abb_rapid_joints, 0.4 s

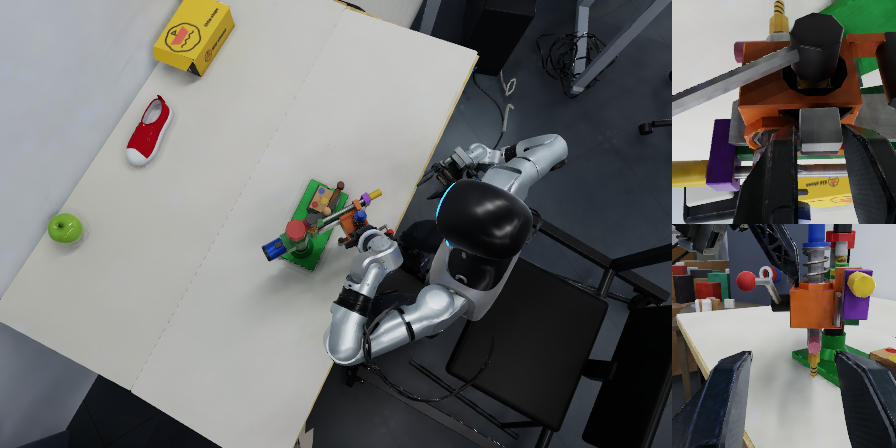R joints 26 -61 25 -12 56 -58 54, 125 -123 134, 42 88 21, 90 -42 -2, 36. L joints -89 70 -57 -46 25 -35 -70, 218 51 163, 45 -27 -85, 56 83 3, 19. Camera 156 274 1159, 11 -21 -97, -88 -47 0
T_ROB_R: MoveAbsJ [25.8,-61.2,24.8,-11.8,56.1,-57.8,53.7], vmax, fine, tool0;
T_ROB_R: g_MoveTo 35.5;
T_ROB_L: MoveAbsJ [-89.5,70.4,-57.1,-46.5,25.2,-34.9,-69.9], vmax, fine, tool0;
T_ROB_L: g_MoveTo 19.0;

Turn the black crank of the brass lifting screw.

T_ROB_R: g_MoveTo 36.8;
T_ROB_L: MoveAbsJ [-89.5,71.0,-56.7,-46.8,25.1,-34.8,-69.4], vmax, fine, tool0;
T_ROB_L: g_MoveTo 39.6;
